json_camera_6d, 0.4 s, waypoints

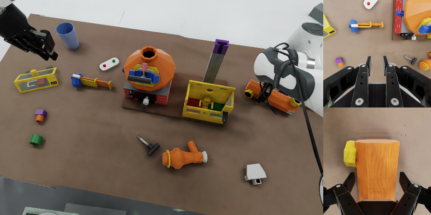R 419 -57 870, -1 46 89, 53 -75 40, 84. L -322 -149 593, 24 38 89, 95 8 -29, 26. Camera 763, 1 -46 -89
{"right": {"position": [0.419, -0.057, 0.870], "rotation": [-0.846, -0.477, 0.237, 0.532, -0.746, 0.399], "gripper": 0.084}, "left": {"position": [-0.322, -0.149, 0.593], "rotation": [0.185, -0.921, 0.342, 0.954, 0.084, -0.289], "gripper": 0.026}}

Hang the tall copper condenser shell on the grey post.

{"right": {"position": [0.419, -0.057, 0.870], "rotation": [-0.846, -0.477, 0.237, 0.532, -0.746, 0.400], "gripper": 0.044}, "left": {"position": [-0.322, -0.149, 0.593], "rotation": [0.185, -0.922, 0.341, 0.954, 0.085, -0.288], "gripper": 0.027}}
